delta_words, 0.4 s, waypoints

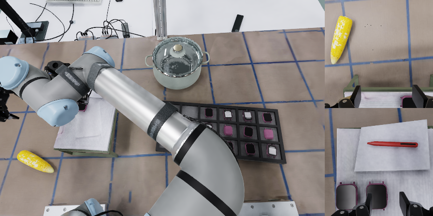R -358 619 314, 2 97 24, 100 0 -7, 43. L -525 541 255, 0 100 -1, 6 1 100, 74. Camera 813, -5 91 41, 100 5 0

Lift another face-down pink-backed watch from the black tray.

R right 48 up 47 away 1 tipaway 0 open 6 L tipaway 0 close 1
